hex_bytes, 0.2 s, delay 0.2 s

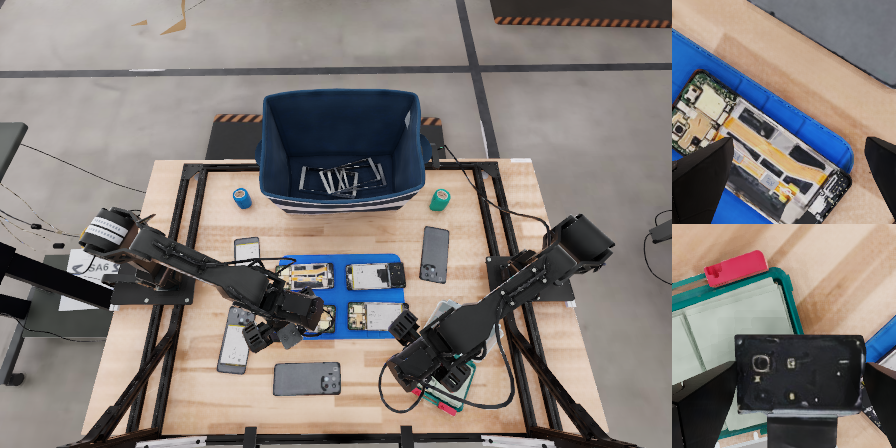R 183 838 59, -8 99 -9, -70 1 72, 66. L -112 850 116, 20 96 -21, -83 5 -55, 69. Camera 928, -1 91 42, 100 1 0

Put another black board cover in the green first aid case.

80472980C8347F87143F797060A8BC8CE84454023A
